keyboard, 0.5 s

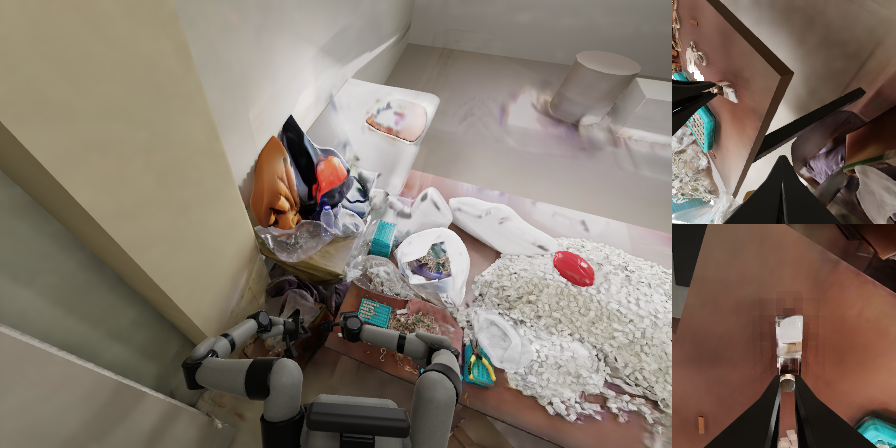R 48 1229 436, 1 100 -1, -11 1 99, 9. L -114 1201 424, 71 70 7, -70 71 -7, 0. Camera 1257, 0 77 63, 100 0 0

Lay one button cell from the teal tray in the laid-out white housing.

R> s1 x4
